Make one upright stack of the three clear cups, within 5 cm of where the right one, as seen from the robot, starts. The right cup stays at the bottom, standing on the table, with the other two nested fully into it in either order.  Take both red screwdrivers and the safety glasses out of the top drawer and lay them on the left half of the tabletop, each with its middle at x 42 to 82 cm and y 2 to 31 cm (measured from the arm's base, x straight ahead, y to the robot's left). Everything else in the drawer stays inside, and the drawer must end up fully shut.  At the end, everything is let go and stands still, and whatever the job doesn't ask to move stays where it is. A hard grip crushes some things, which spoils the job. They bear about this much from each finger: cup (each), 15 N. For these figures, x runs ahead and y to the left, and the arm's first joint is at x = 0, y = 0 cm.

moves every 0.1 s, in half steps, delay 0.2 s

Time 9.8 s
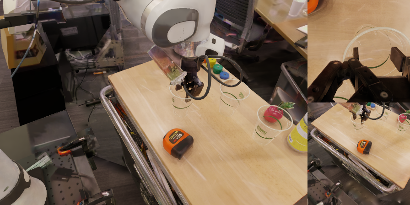C548 R526631373500600499455501589054e437506319

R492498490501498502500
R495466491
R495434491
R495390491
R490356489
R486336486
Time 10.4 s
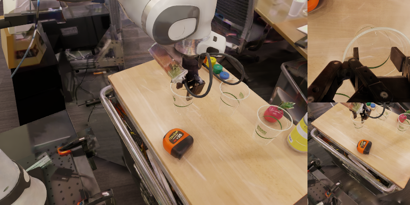C548 R527626373501600500454501589054e435505317

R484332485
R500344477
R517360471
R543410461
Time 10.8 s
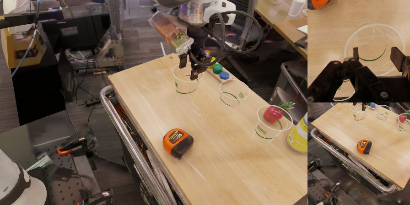C548 R527603373501600500454500589054e429502313

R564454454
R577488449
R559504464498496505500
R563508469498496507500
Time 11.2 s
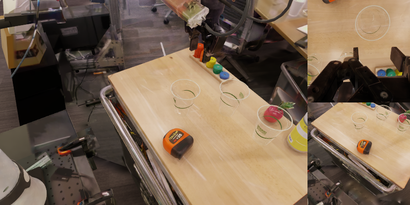C548 R535590368503600500456501590054e429502312

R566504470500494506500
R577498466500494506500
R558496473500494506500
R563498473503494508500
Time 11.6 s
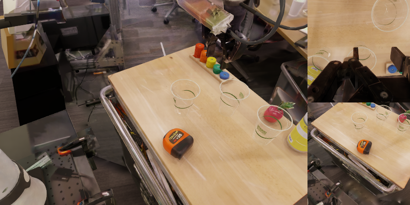C548 R546592363503600499456503590054e435504314

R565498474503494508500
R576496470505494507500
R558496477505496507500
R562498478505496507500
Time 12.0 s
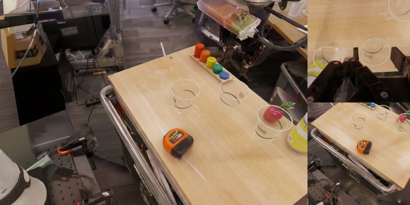C548 R556592358503600498456504590054e442508316

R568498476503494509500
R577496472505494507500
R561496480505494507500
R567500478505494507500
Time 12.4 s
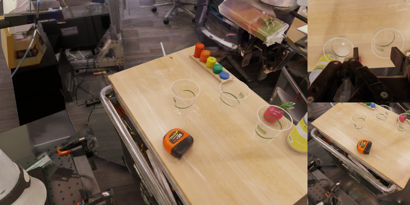C548 R566592353503600498456503590054e450512318

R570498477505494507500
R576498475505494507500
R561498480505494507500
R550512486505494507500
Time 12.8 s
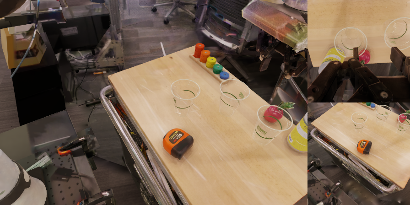C548 R576592349502600497456503590054e458519319

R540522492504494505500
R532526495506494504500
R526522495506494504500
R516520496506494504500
